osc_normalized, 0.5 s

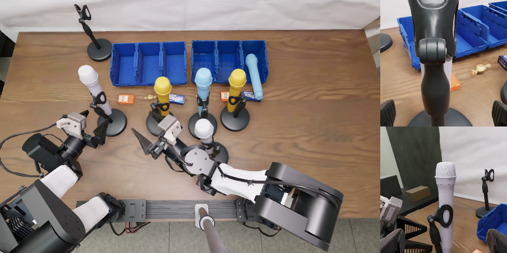R 237 125 252, 64 75 14, 77 -61 -19, 65. L 296 315 135, 89 -38 -26, -39 -92 0, 75. Camera 57 -4 791, 30 1 -95, 0 -100 -1

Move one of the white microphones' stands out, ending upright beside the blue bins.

[-0.026, -0.004, -0.042, 0.041, -0.018, 0.035, -0.41, 0.088, -0.033, -0.025, 0.003, -0.009, -0.002, -0.61]
